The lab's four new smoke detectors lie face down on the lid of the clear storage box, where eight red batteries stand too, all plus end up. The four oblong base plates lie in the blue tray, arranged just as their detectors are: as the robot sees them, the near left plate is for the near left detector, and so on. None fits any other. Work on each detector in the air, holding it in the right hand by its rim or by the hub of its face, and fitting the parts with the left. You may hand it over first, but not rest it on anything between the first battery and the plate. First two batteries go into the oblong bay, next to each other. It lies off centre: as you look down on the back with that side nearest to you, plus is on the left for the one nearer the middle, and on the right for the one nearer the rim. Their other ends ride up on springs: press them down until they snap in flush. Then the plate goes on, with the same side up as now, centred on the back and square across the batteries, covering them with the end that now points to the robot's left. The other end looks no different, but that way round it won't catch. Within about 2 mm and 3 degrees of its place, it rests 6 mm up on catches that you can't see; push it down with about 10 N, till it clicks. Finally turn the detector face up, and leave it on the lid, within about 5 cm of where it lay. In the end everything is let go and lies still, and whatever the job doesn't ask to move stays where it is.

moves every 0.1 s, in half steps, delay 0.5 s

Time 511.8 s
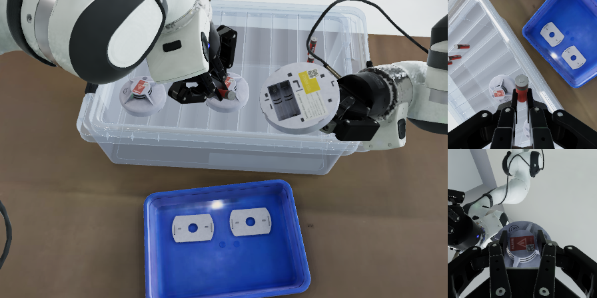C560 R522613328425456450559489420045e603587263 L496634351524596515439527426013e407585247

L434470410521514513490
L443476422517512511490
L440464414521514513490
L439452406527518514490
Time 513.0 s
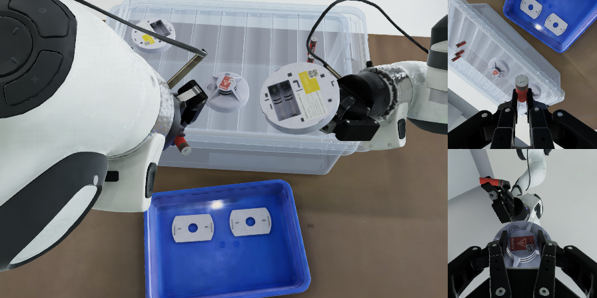C560 R522613328425456450559489420045e603587263 L483616323510589545422535449013e395596216

L570486531519514517490
L558492528515512513490
L544492523515508511490
L535488518513506509490
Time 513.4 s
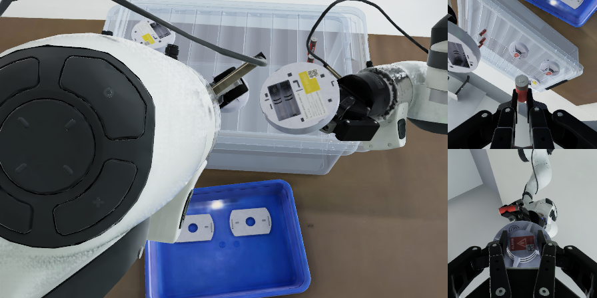C560 R522613328425456450559489420045e603587263 L494600323505577563413535465013e400595217

L529488514510504505490
L525488512508502503490
L519486513506502502490
L515486513506500502490
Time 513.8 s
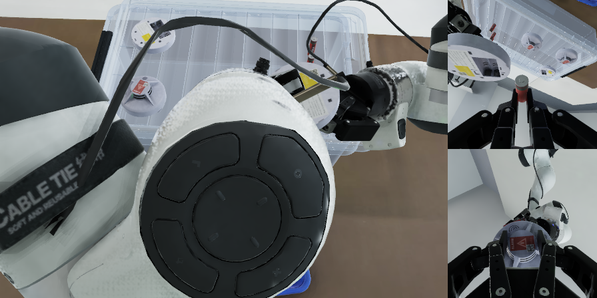C560 R522613328425456450559489420045e603587263 L504601326503571570408530473013e406593220

L515486513
L515486513504500500490
L517486513504500500490
L511486511
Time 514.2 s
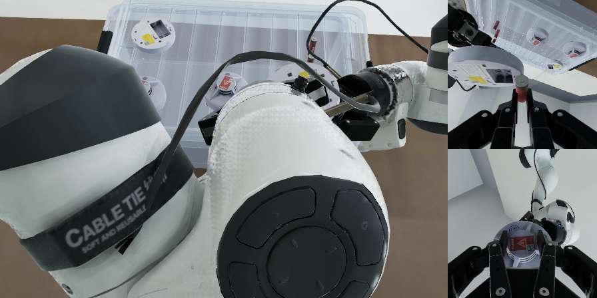C560 R522613328425456450559489420045e603587263 L510602327502567574406527478013e409593221

L507484510
L501484508
L501484508
L499484508
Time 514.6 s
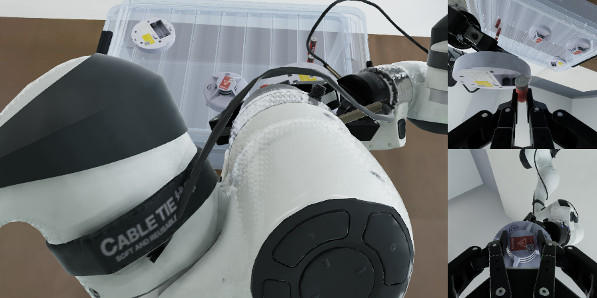C560 R522613328425456450559489420045e603587263 L512602328501564577405525481013e411593222

L499484508
L498486506
L496490504
L496496502
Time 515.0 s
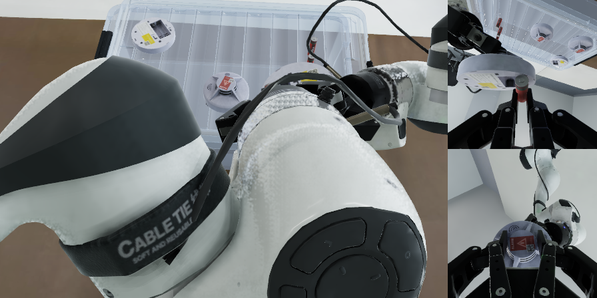C560 R522613328425456451559489420045e603587263 L513602328501564577405524481013e411593223

L494500500
L494502496
L496502494
L496502494
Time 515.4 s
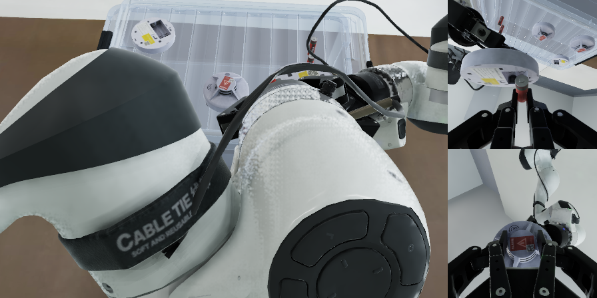C560 R522613328425456450559489420045e603587263 L514600329502563577405526481013e411592224

L498500494
L498500494
L498500496
hold
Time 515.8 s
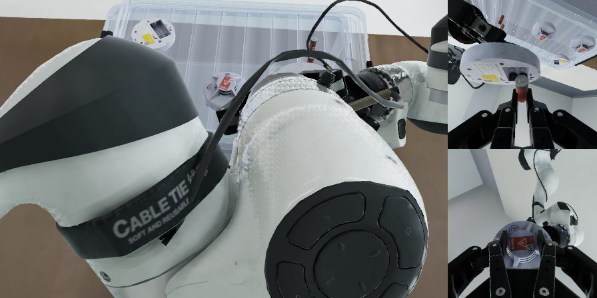C560 R522613328425456450559489420045e603587263 L514600330502564577406526480013e412592224

hold
hold
hold
hold
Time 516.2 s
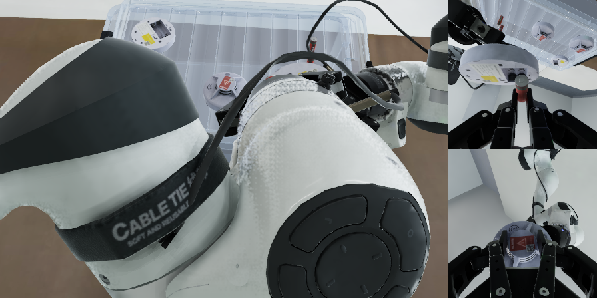C560 R522613328425456450559489420045e603587263 L513600329501564577405526480013e411592224

L500508504
L503516510
L503522510
L505526510
L508522505
L512518503
L514512499
L514512497
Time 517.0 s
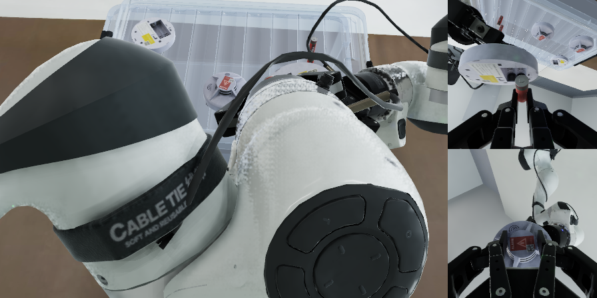C560 R522613328425456450559489420045e603587263 L513601330501564577405526480013e411592224

L514512495
L514512493
L514512495
L512512497
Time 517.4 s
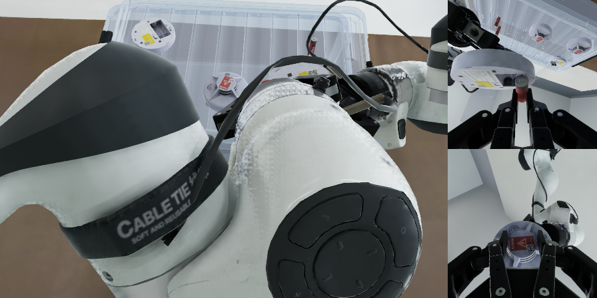C560 R522613328425456450559489420045e603587263 L512603330500565576406525479013e411592224

L510512499
L510512499
L510512499502502500514
L510512499502502500513
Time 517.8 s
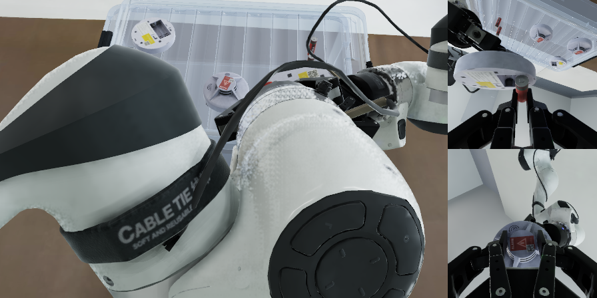C560 R522613328425456450559488420045e603587263 L513603329500564576406525479013e411592224

L508510497502500500513
L504504500500500500505
L498496504
L498496504
L498496504
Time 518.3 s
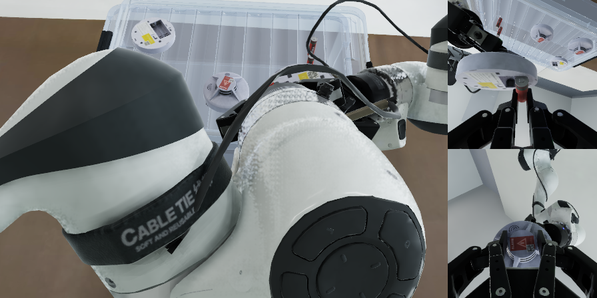C560 R522613328425456450559488420045e603587263 L514603329501564577405525480017e411592224

L498496504
L498496502
L498496500
L500496498
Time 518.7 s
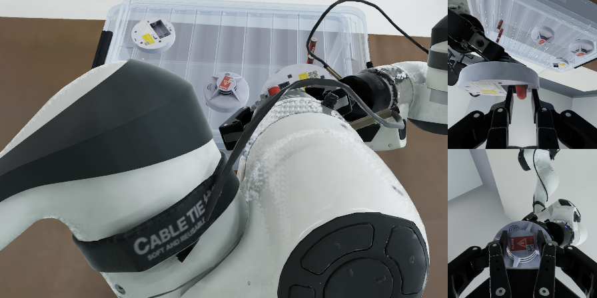C560 R522613327425457450559488420045e603587263 L515605329501564577405525480026e411592224

L496486500
L494474500
L493470513
L492470525
L492480525
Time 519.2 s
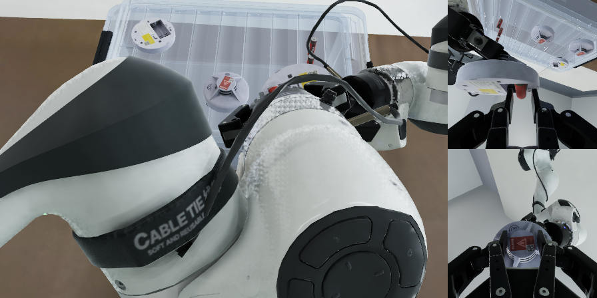C560 R522613327425457450559489420045e603587263 L514604329501564577405526480026e411592224

L493490521
L499498512496504502474
L505502508496504502474
L506506506496504502475
L508512505496504502491
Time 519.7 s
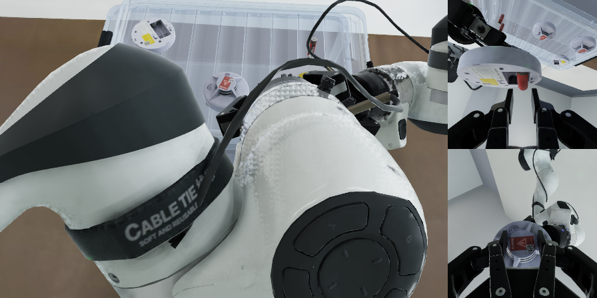C560 R522613328425456450559489420045e603587263 L514601331501563578406527479026e412592224

L510518505496504502500
L512524503496504502500
L512522503
L510524501
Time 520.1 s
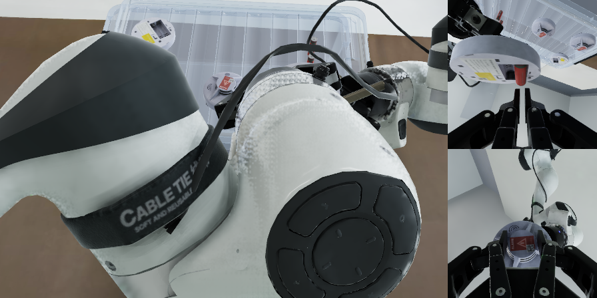C560 R522613328425456450559489420045e603587263 L513601333500563578406527479004e412592225

L510524501
L510524501
L510526501
L510530501
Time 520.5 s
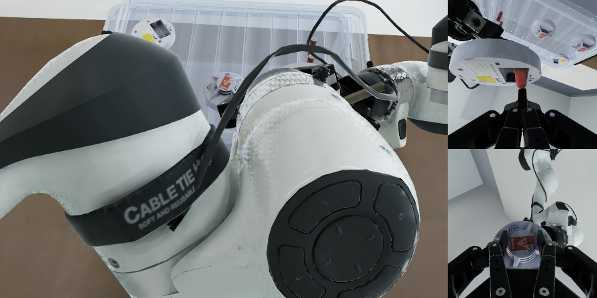C560 R522613328425456451559489420045e603587263 L513602333500563578406527479000e412592225

L510528499
L510528499
L510526499
L510526499
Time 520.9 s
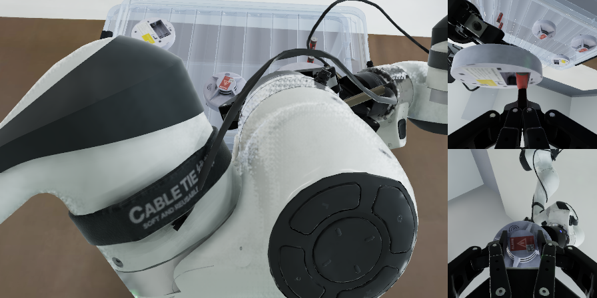C560 R522613328424457451559488420045e603587263 L513603333501563578406527479000e412592225

L510526499
L508524499
L508520499
R500496498 L508516499
R500496498 L504506500
R500494498 L504504500
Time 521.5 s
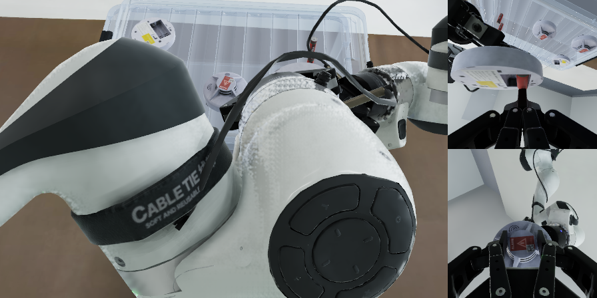C560 R522613328424456451559488420045e603587263 L514604333501563578406526480000e412592225

R500494498 L504504500
R500494498 L504504500
R500494498 L504504500
R500494498 L504504500
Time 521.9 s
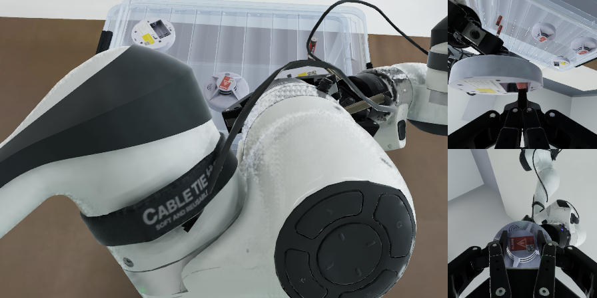C560 R522614328425456451559488420045e603587264 L514606333500563577406526480000e412592225

R500494498 L504504500
R500494498 L504504500
R500494498 L504504500
R500494498 L504506500
R500496498 L504506498
R500496498 L502496498
R500496498 L500488496
L488470495496500496500
L476452494494500494500
R498504498 L451452487487496485500
R498512502 L431454481478494477500
R500516506 L408464474474490470500
R505516508 L390474469472488466500
R505516508 L385498466476486468500
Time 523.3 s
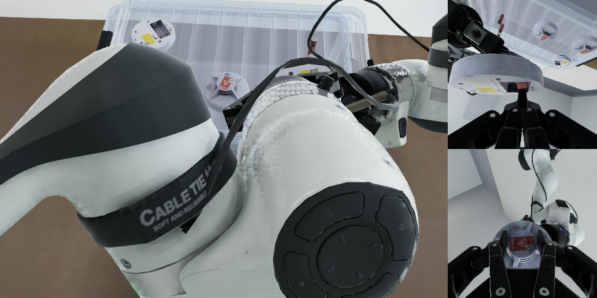C560 R522612328425456450560490420045e603587264 L514604333501563578406527480000e412592225

R503516508 L385518460478486469500
R502514506 L397526459482488473500
R500508504 L407536462484488473500
R500504502 L416544470484488471500
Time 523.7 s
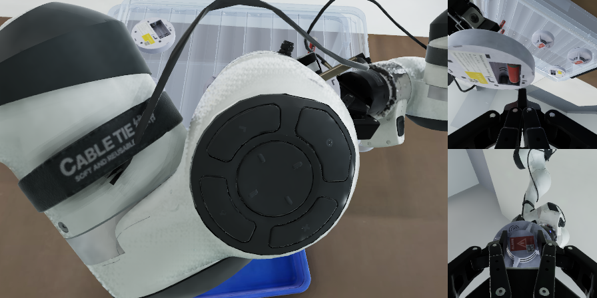C560 R521611327426456448561491421045e603587263 L509602333507571570411536473000e407591225

L424546475484488471500
L448548496482486467536
L471548514479486463536
L487530517484488469535
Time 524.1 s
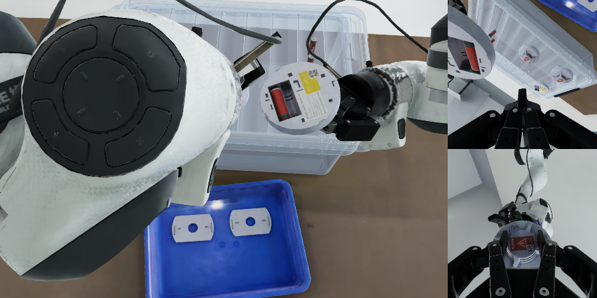C560 R522613328425456450559489420045e603587264 L496608330513580559418542461000e399593221

L506520532484490471522
L527512540484490473508
L544512555482490471500
L539502547484494477500
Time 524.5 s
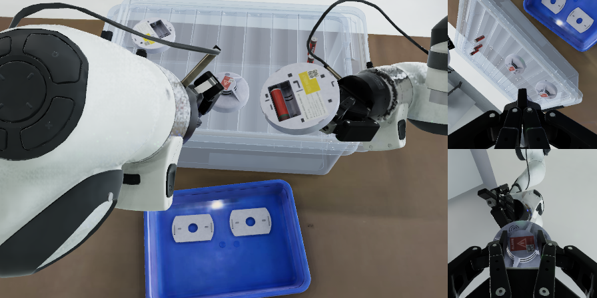C560 R522613328425456451559489420045e603587264 L489621330520584550429547448014e393595217

L542504555484494477500
L544500559482492475500
L551498567482490473500
L540486555487494479500
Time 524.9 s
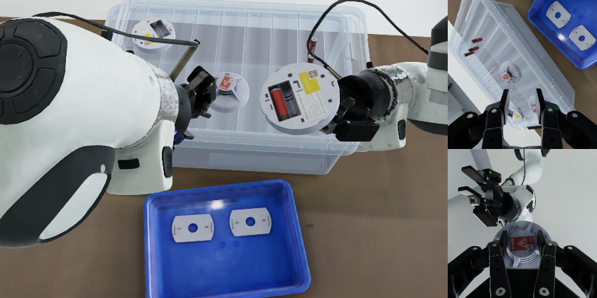C560 R522613328425456451559489420045e603587264 L490627334526586545437550440036e393594219

L542488561484492477500
L547488565484492475500
L551492573482490473500
L540486561486492477500
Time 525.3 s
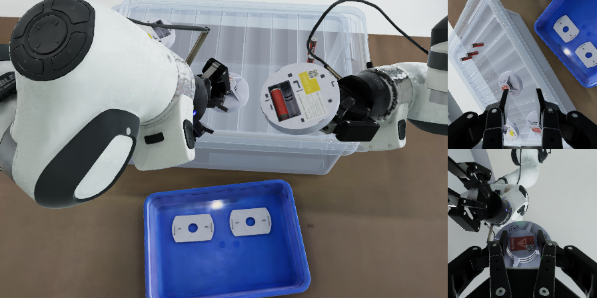C560 R522613328425456451559489420045e603587264 L496635342532587538445549433036e397590228

L545488565486492477500
L549488569484492475500
L553490577482490473500
L543482565488492477500
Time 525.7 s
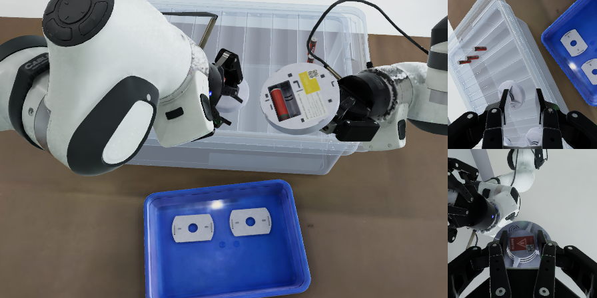C560 R522613328425456451559489420045e603587264 L503641349538587531453547425036e401587238

L547484571488492477500
L551486573486492475500
L556490578484492471500
L545482569488494477500
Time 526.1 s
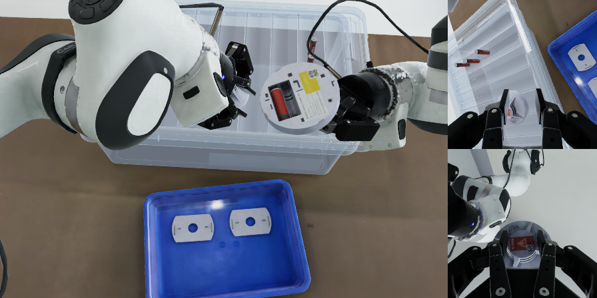C560 R522613328425456451559489420045e603587264 L509646357544586525462544419036e405585248

L547484575488494477500
L552484579488494475500
L558486584486494473500
L547480573492498476500
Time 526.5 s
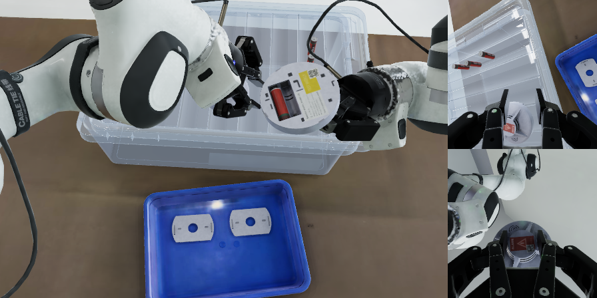C560 R522613328425456451559489420045e603587263 L515652364551584520471539413036e409585259

L548484579492498476500
L552486583492496474500
L554490588490494471500
L554502585486494469500
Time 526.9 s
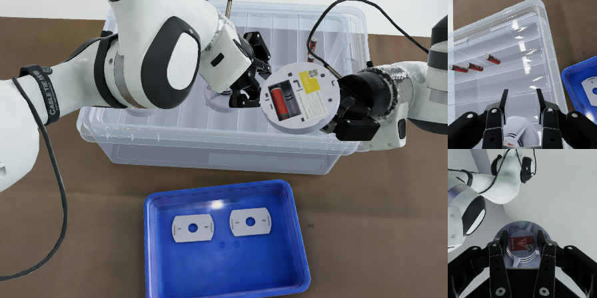C560 R522613328425456451559489420045e603587263 L522658373558580514481529406036e415587271

L550506579484494469500
L539502570486494471500
L530494558490496473500
L521484545492496476500
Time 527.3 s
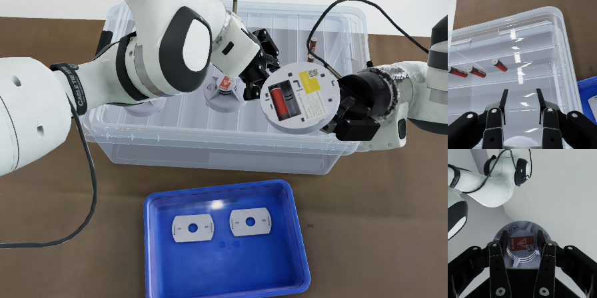C560 R522613328425456451559489420045e603587263 L528663379564577509487522403036e419590280

L514474535496498478500
L510466529499500480500
L508462530501502480500
L506458530505502482500
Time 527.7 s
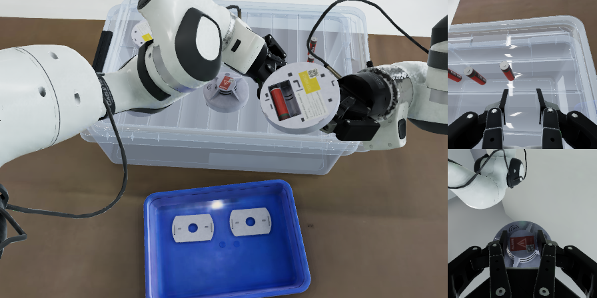C560 R522613328425456451559489420045e603587263 L535672385572570503495509401036e423595291

L506458530505502484500
L506460528505504484500
L506460528503504484500
L506458528505504484500
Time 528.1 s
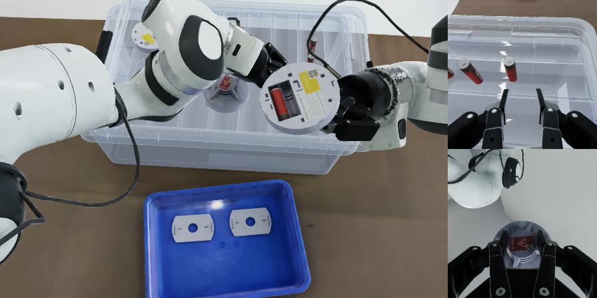C560 R522613328425456451559489420045e603587263 L538678387576565501500501400036e425597295

L504456528507504485500
L504456528509504487500
L504456528511506489500
L502456528511506489500
